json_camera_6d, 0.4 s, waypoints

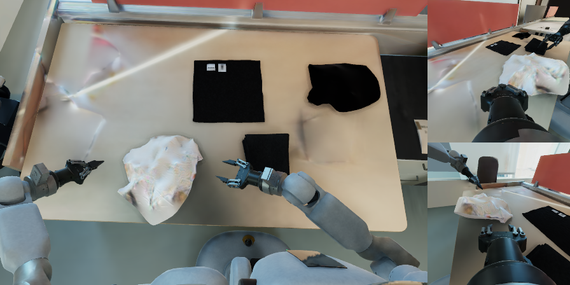R 26 98 1010, -78 -15 61, 41 -86 30, 57. L -407 70 1008, 56 -27 78, 67 71 -23, 0. Camera 1092, 1 -33 -94
{"right": {"position": [0.026, 0.098, 1.010], "rotation": [-0.484, -0.478, -0.733, 0.406, -0.865, 0.295], "gripper": 0.057}, "left": {"position": [-0.407, 0.070, 1.008], "rotation": [0.495, -0.648, -0.579, 0.666, 0.711, -0.226], "gripper": 0.000}}

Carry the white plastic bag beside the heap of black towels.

{"right": {"position": [-0.003, 0.110, 1.032], "rotation": [-0.521, -0.444, -0.729, 0.309, -0.894, 0.323], "gripper": 0.057}, "left": {"position": [-0.418, 0.097, 1.033], "rotation": [0.533, -0.638, -0.556, 0.622, 0.741, -0.254], "gripper": 0.000}}
